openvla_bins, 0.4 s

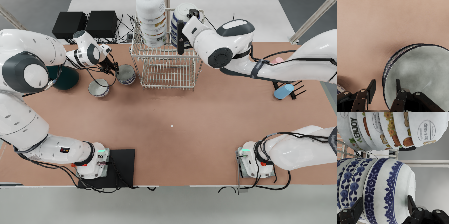R 100 -425 637, -18 -74 65, -8 -65 -76, 76. L -412 -298 1018, 18 32 93, 97 -24 -10, 39. Camera 936, -2 -36 -93

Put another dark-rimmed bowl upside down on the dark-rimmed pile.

128 129 128 128 127 129 255 128 127 128 128 128 128 0
